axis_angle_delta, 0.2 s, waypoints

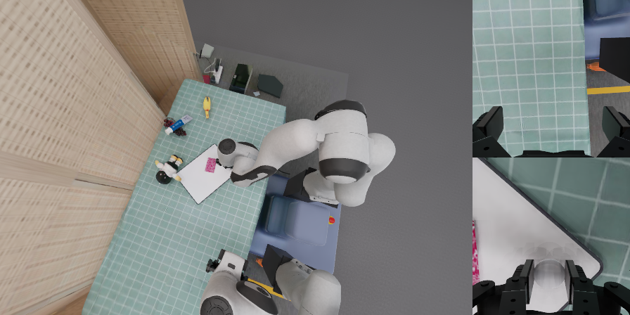R 495 -161 49, 2 2 -100, -98 -20 -2, 27. L 322 247 296, -3 -1 -100, -100 2 3, 85. Camera 368 44 1076, 10 -25 -96, -93 -36 0

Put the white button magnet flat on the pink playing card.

right position: 4.6 0.6 -0.4; rotation: -0.58 0.61 -0.54 2.0; gripper: 0.0
